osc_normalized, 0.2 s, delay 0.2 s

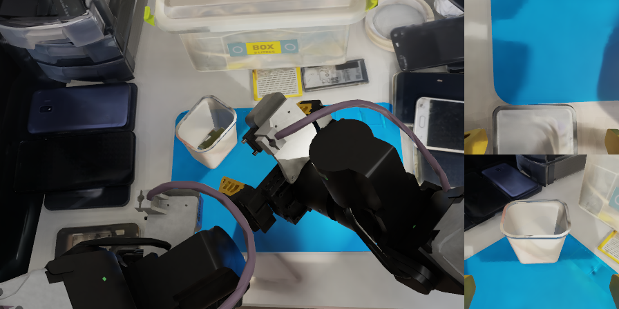R 283 66 87, 55 72 -42, 79 -61 0, 94. L 162 149 27, 46 -4 -89, 0 -100 4, 80. Camera -1 -2 702, 41 15 -90, 6 -99 -13

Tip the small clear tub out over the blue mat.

[0.000, 0.000, 0.000, 0.000, 0.000, 0.000, -1.00, 0.066, 0.096, 0.103, 0.022, -0.034, -0.209, -0.61]
